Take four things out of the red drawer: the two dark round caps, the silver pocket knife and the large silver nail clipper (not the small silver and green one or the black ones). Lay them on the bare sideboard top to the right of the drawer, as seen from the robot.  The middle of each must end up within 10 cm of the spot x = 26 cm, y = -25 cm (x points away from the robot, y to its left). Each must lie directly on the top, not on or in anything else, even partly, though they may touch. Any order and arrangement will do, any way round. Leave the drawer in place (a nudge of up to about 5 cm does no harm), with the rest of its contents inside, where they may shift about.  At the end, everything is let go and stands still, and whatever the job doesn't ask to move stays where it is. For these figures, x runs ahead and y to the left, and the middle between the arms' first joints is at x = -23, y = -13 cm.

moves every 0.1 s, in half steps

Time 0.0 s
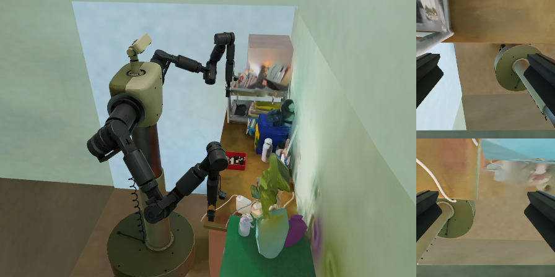C534 R503752478498600502489502401079e460715456 L530713679499600499487499401079e505680713

L501502494500502500500e502500498
L502502480498510502500e505498487
L506512459496518504500e508500477
L507520439496526504500e510502467
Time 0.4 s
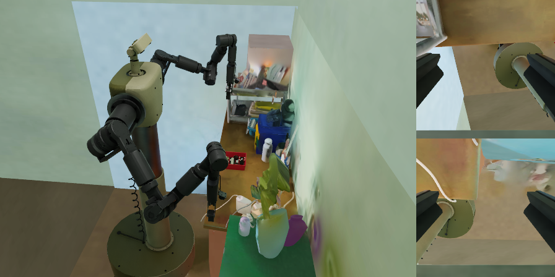C534 R503752478498600502489502401079e460715456 L531715673496600497478497403079e505680710

L508526423494532505500e511504457
L506534411494538505500e513506448
L505540399494544505500e511506438
L504546391492546505500e511506432
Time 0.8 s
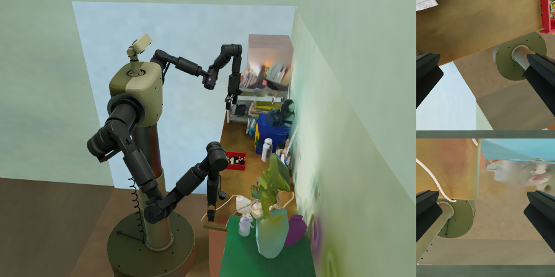C534 R503752478498600502489502401079e460715456 L533724653491599494450491414079e507683699

L502550385492548503500e506506429
L499552383494552501500e504504423
L497554382496554498500e501502419
L495556382496554496500e497502420
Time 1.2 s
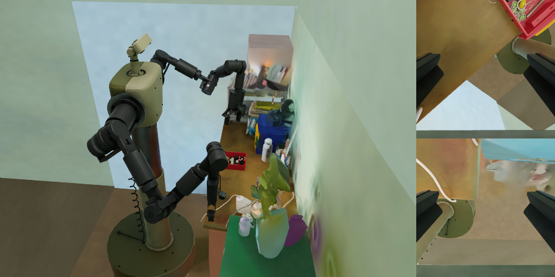C534 R503752478498600502489502401079e460715456 L533738628488599494421487441079e508685683

L492556386495554494500e494502422
L490552392495554492500e490500425
L489546403497552490500e486498429
L490542409497550490500e485496431
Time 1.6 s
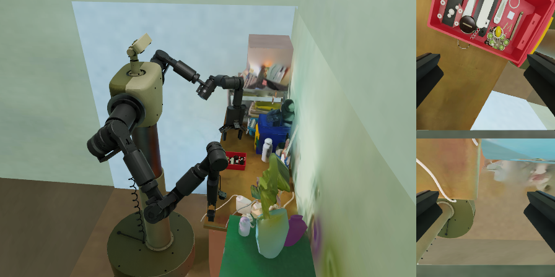C534 R503752478498600502489502401079e460715456 L532750606492600495403491477079e506686667

L491536416497546490500e483494435
L492528426499540490500e484492443
L495522438501536490500e485490451
L497516450501530490500e488492461
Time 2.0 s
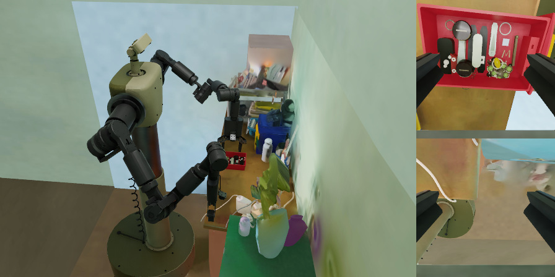C534 R503752478498600502489502401079e460715456 L531757593497600496400497504079e502685657

L496508464499522492500e491494475
L498500480500512496500e495496487
L499494492e497494492
L500492496
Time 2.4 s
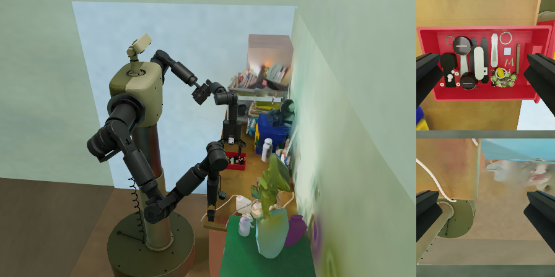C534 R503752478498600502489502401079e460715456 L530759588500600496401500514079e501685654

L500494498
L500494498
L500492498
L500492498
L500496500
hold
L503508506500500500460
L507518511500500500460
L508522515502498500460
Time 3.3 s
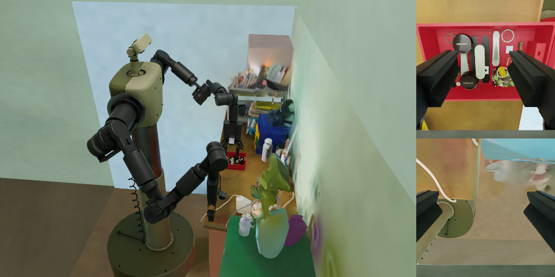C534 R503752478498600502489502401079e460715456 L531761590500600496401500514042e501686654

L508520515502498500476e490532499
L508520515500500500495e488538501
L506524515
L507524513
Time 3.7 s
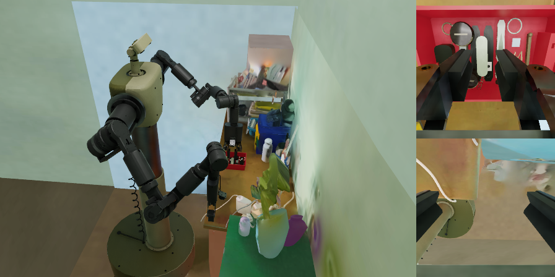C534 R503752478498600502489502401079e460715456 L533766593500600497401500514025e500692655

L507520513
L503522508
L502526502
L500522500e489520491
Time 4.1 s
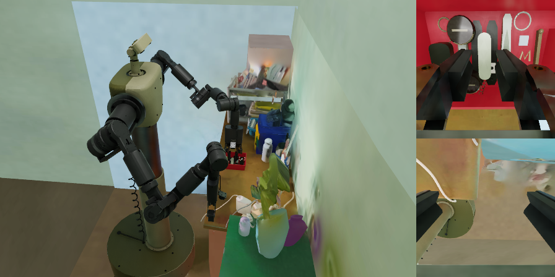C534 R503752478498600502489502401079e460715456 L534771594500600497401501514025e499694657

L500516500e489518491
L500512500
L500504502500498500484
L500500500500498500484
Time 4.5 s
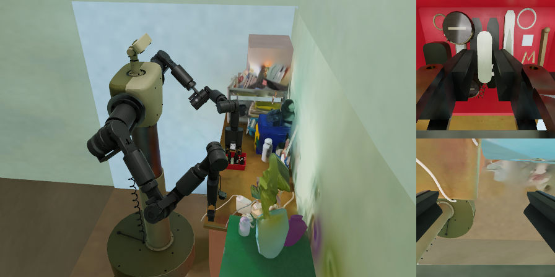C534 R503752478498600502489502401079e460715456 L534773594500600497401500513018e498697656

L500500500500500500488
L500500500500500500494
L500500500500500500494
L500500500500500500494
L500492500
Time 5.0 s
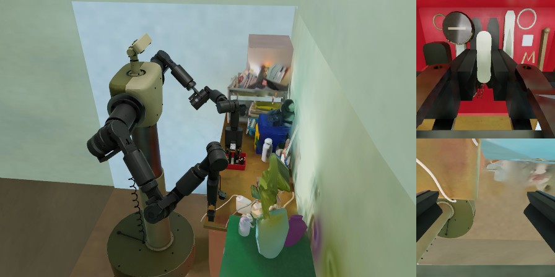C534 R503752478498600502489502401079e460715456 L533773594500600497401500513014e498696656

L500484500
L500478500
L500474500
L500472500
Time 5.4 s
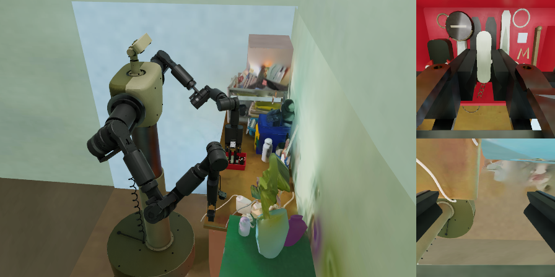C534 R503752478498600502489502401079e460715456 L533769595499600497401500513014e498695656

L500472500
L500472500
L500472500
L500484498
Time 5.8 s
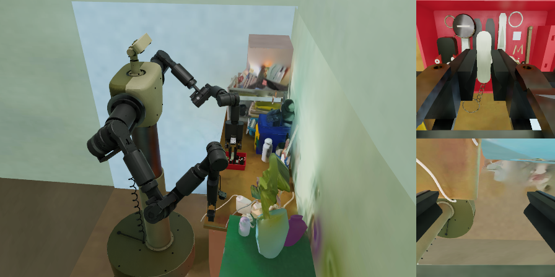C534 R503752478498600502489502401079e460715456 L533763595499600497401500513014e499693656

L500484498
L498476500
L500472500
L500472500
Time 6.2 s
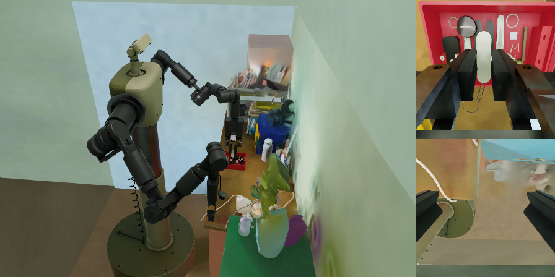C534 R503752478498600502489502401079e460715456 L533758595499600497401500513014e500690655

L500472500
L500472500
L500484500
L500496498
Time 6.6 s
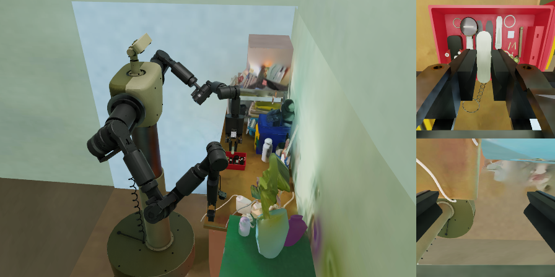C534 R503752478498600502489502401079e460715456 L533754595500600497401500513014e501688655

hold
hold
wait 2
L501504490498498500490e500500498
L504516459490492499490e497504494
